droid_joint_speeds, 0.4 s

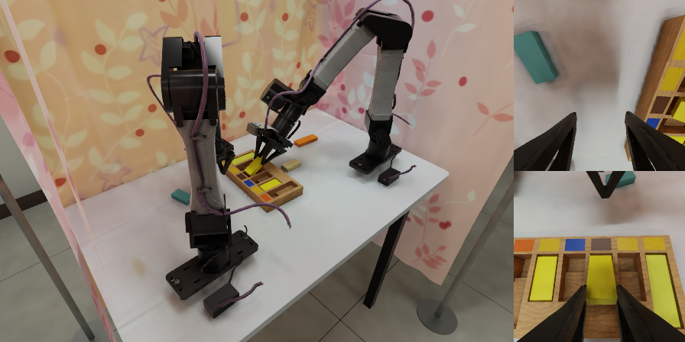R joints 44 94 39 0 -27 -31, 202 -4 67, 5 68 -73, 100 -9 -1, 28. L joints -35 92 55 -51 1 -37, 218 152 72, 2 -4 -100, 3 -100 4, 50. Camera -397 533 608, 61 -53 -59, -66 -75 0

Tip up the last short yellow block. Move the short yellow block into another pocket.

[-0.05, -0.08, 0.01, -0.04, -0.07, 0.00, 0.81, 0.33, -0.17, -0.22, 0.19, -0.21, -0.04, 0.44]
